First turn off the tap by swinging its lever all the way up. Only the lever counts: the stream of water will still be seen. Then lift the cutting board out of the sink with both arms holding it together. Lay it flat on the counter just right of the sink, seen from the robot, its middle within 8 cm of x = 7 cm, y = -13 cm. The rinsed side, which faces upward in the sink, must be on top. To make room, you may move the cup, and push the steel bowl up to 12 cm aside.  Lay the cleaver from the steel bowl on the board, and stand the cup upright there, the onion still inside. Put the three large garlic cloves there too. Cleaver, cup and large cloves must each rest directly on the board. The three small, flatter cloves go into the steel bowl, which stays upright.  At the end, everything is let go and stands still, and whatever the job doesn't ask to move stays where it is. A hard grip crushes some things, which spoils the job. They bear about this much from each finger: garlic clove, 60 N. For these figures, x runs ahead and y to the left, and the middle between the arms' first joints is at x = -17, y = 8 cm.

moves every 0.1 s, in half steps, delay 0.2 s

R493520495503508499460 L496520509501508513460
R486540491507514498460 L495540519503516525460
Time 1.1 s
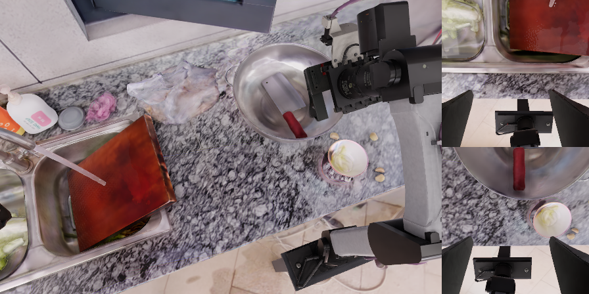C566 R552638341485587546595500532087 L386636282482586548594501533087

R473574475512530496470 L492578531502530550460
R467594464520544497492 L489600539501540569460
R466614455525556501500 L484620537498546583465
R471624457530564505500 L476628534495548592485
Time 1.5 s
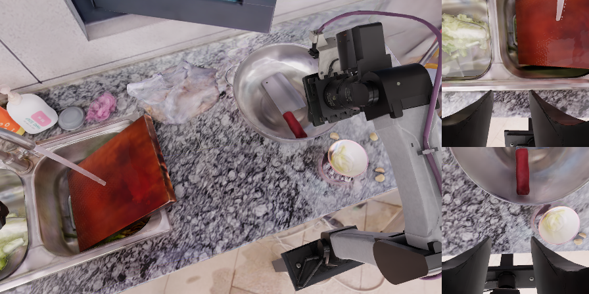C566 R546651339489585551596497527040 L385647291472577558596519521020

R480622469533564508500 L471628532493548598500
R488612480534562511500 L471624532489548601505
R504596501527550508500 L469614531487548600505
R513582518517536506500 L470610534485548601505
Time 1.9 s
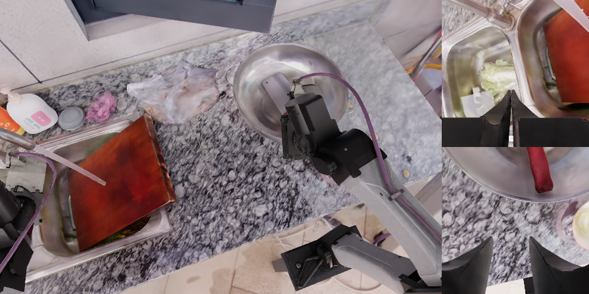C566 R538674333500577564600497504040 L382668303456552574579561504000

R516560525512522502500 L470616540477534583500
R513552522504512500500 L472624545469520563500
R514532514503508499500 L466616556474510552500
R512514507503508499500 L461602562482506547500
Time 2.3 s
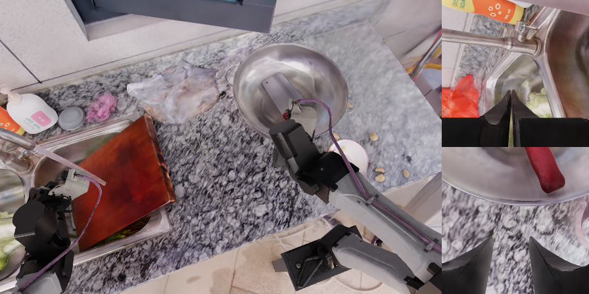C566 R538686335505572569600500493040 L378682311452530582548588495001

R509500505503506499500 L457594569485504546500
R507498505 L446576580489502545500
R506498507504504500500 L448556568494500538500
R506496507504504500500 L457544552494500532500
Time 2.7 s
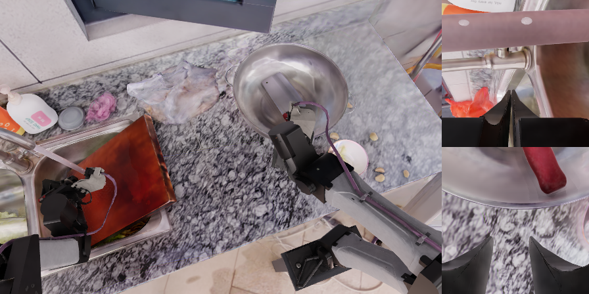C566 R539689335506573568600499491040 L372702325449523583523597488001

R507498505 L471520530496500522500
R507498503 L482506514497500514500
R504498501 L488494504499500508500
L490494503
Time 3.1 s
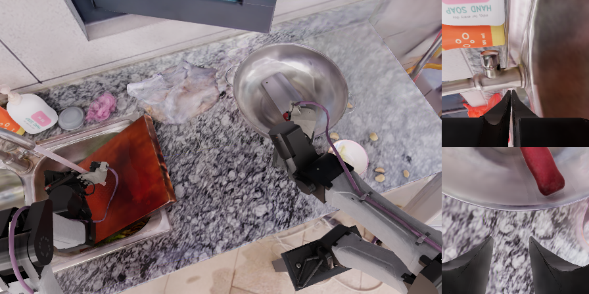C566 R540689336508572569599499490040 L368709331447519583511598485001

L490498503
L490498503
L493500502
L496502500
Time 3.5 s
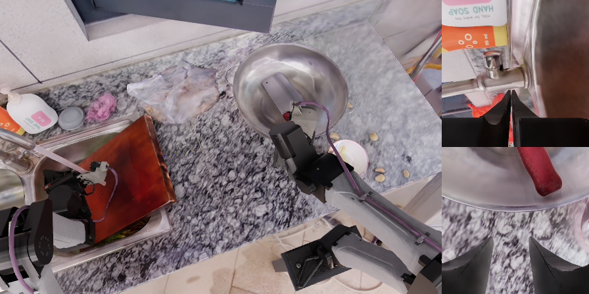C566 R540689336508571569599499490040 L367708332446518583509598485001

hold
hold
hold
hold
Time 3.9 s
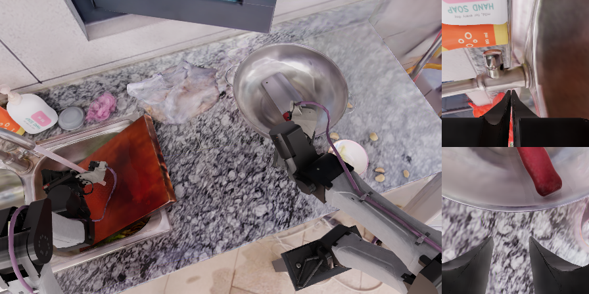C566 R540689336508571570599499489040 L366708331446517582509598485001

R503500520 L490500515
R506500541 L477500532
R508504552 L468500545
R502502556494494498500 L468504550
R495490564496492499500 L477500545
R493484570500490500500 L486496537
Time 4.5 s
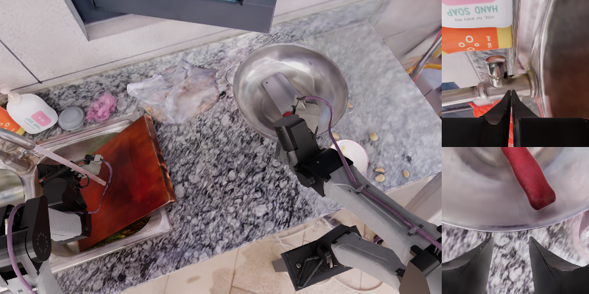C566 R543691342511571569599499485040 L361707338444516581509599486001

R493486570500490500500 L497486520
R496484571503492499500 L505476508
R496482573503492499500 L507460505504504501500
R497482576503492499500 L503440508509502504500
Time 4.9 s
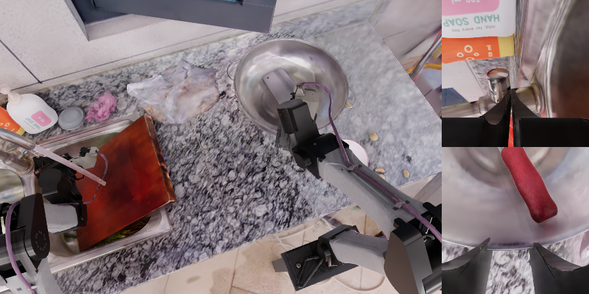C566 R543691350510572568599499486040 L359707341445518581509598485001

R498482568502494501500 L499426513512502507500
R497482559502494501500 L494424517516502508500
R494484543504494501500 L484426524518502509500
R493484534504494500500 L476424529520502510500
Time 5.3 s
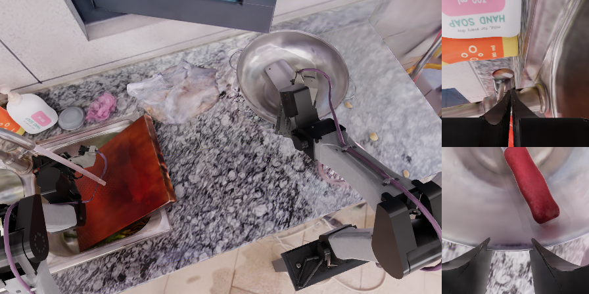C566 R544691359510573568599499486040 L358705342445517582509599485001

R490480505504494500500 L471430532520504510500
R487476482 L473442531516504508500
R495470457500492496500 L476458529512504509500
R503470435495490490500 L481476527509504505500
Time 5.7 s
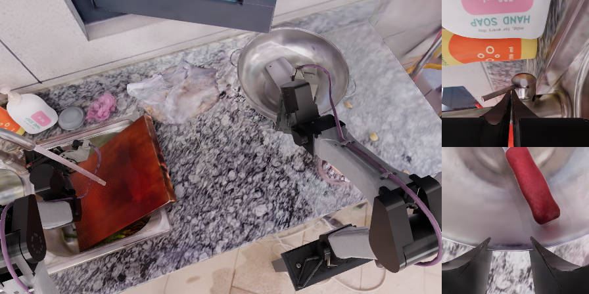C566 R544690361509572568599500487040 L353697345443508582505600494001

R531480420481478471500 L487484523505506504500
R554486414468468454500 L489482524506506502500
R574490413458458443500 L489482524506506502500
R585488417452452441500 L489482524506506500500
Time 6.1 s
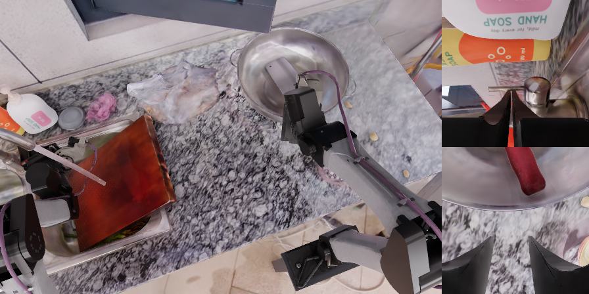C566 R548687349512577563599491492040 L353696346443506582502600494001

R582486431450450445500 L489482524506506500500
R577484444454452448500 L489482524506506500500
R552496471470462465500 L489482524506506500500
R535510488484474479500 L489482524506506500500
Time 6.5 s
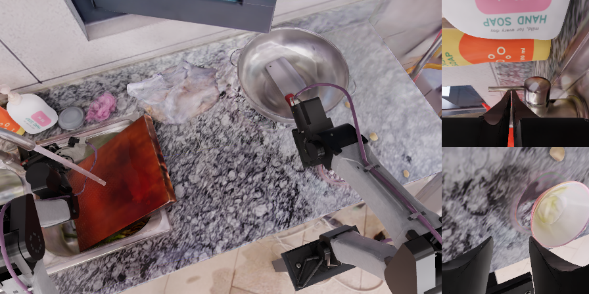C566 R563689329528589537590462523040 L353696346443506582502600494001

R521512495492484488500 L489482524506506500500
R513508494494490493500 L489482524506506500500
R506500500497492497500 L489482524506506500500
R504498500499494497500 L489482524506506500500
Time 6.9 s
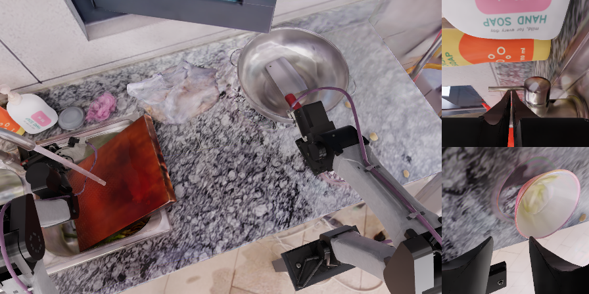C566 R567690328531588535584457534040 L353696346443506582502600494001

L489482524506506500500
L489482524506506500500
L489482524506506500500
L489482524506506500500
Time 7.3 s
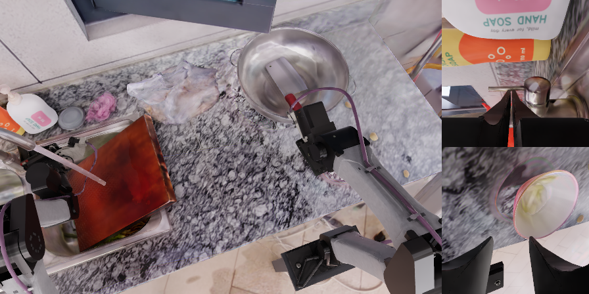C566 R567690328531588535583457535040 L353696346443506582502600494001

L489482524506506500500
L489482524506506500500
R511520504500500500490 L500478504506506500500
R522538510500502500490 L515472484506506500500
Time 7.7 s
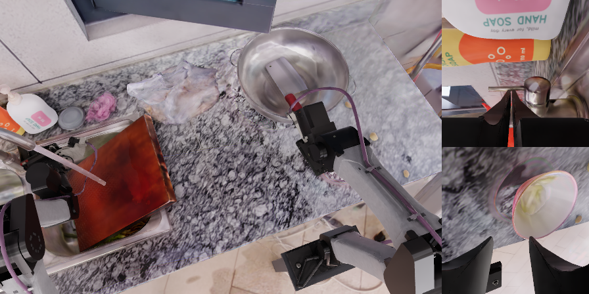C566 R567690328531588535582456536040 L353696346443506582502600494001

R527550508496500499494 L536468456506506500500
R524552505494498500500 L558466428
R518554503491496501500 L583456416512498481500
R515552501491494501500 L604450411521492463500
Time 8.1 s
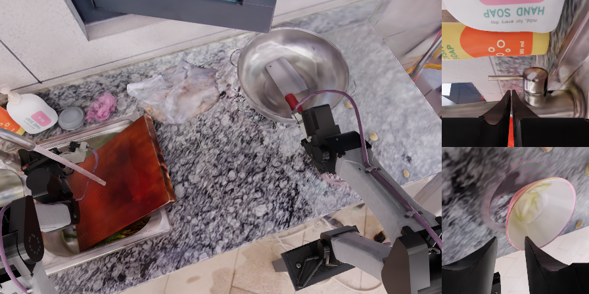C566 R572696331533587538583454532031 L355696339443506582502600494001

R505538498491494501500 L624450406531484446500
R498524495490494503500 L626460394533478436500
R494514498492496503500 L623470384535472430500
R494512500494498504500 L619472379539468427500
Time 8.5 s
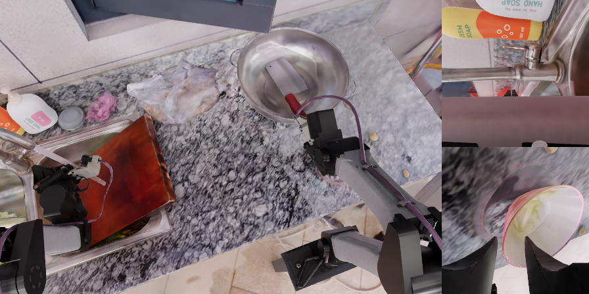C566 R575701331533587537582454534031 L372691327444511582518598499001

R494512500494498504500 L618476380543468427500
R491510501 L620480383547468428500
R493506502 L624492389546482441500
R495502502 L624502393546494451500
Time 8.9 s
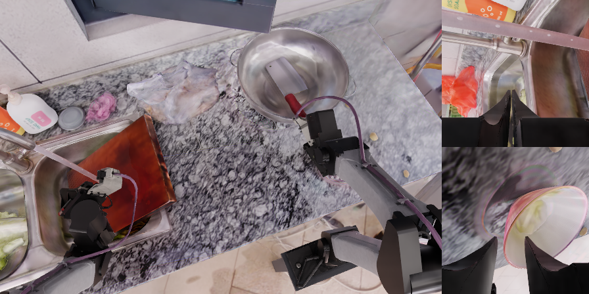C566 R574702330532588535582456536031 L398688307443525578552585511001

R497498503 L620516400540502462500
R499498504 L611522405534506468500
R499498504 L580516426527502474500
R499496504 L550508442526496478500
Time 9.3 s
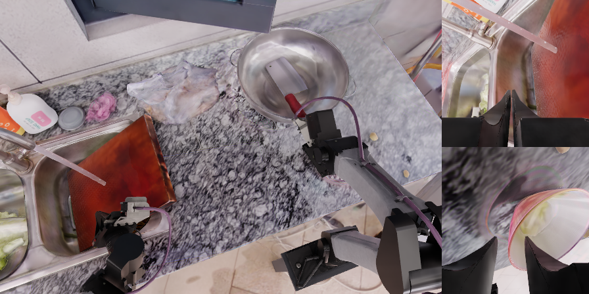C566 R574703330531589534582457537031 L423690293455521587569570519001

R500496504 L518500464522492483500
R500496504 L500500477515490489500
R500496504 L491502484507492494500
R500496504 L492504486503496497500
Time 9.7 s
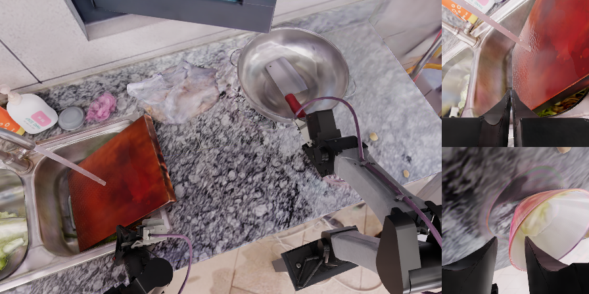C566 R574703330531589534582457537031 L430690288457517589575561525001

R499496504 L495500490
R499496504 L497500490
L497500492
L496500494
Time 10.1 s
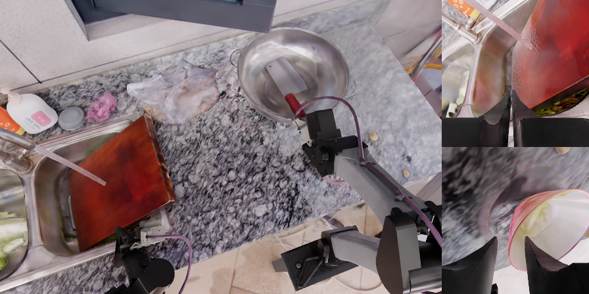C566 R574702331531589535583457537031 L430691287456517588575560527001

L497500497
hold
hold
hold
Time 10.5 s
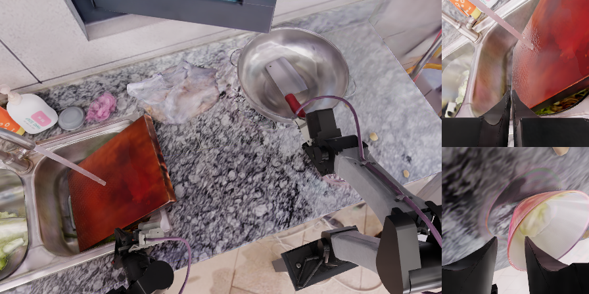C566 R574702331531588535583457536031 L429690286455516588575560528001

R501500498501500498470
R501500498501500498470
R503500499501502498487
hold
